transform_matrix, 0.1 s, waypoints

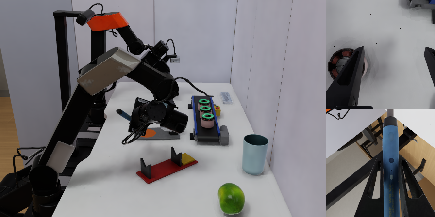R 222 -145 120, -43 75 -51, -18 -62 -76, 15. L 361 335 66, 68 4 -73, 6 -100 0, 63. Camera 354 -1099 573, -3 92 -40, 100 4 0
right matrix: 0.886 -0.176 -0.429 0.222 0.238 -0.621 0.747 -0.145 -0.398 -0.764 -0.508 0.120; gripper: 0.015
left matrix: 0.733 0.059 0.677 0.361 0.043 -0.998 0.040 0.335 0.678 -0.001 -0.735 0.066; gripper: 0.063

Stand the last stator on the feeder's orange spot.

right matrix: 0.887 -0.174 -0.428 0.222 0.241 -0.617 0.749 -0.145 -0.394 -0.768 -0.505 0.120; gripper: 0.000
left matrix: 0.744 0.119 0.658 0.349 0.090 -0.993 0.079 0.364 0.662 0.000 -0.749 0.065
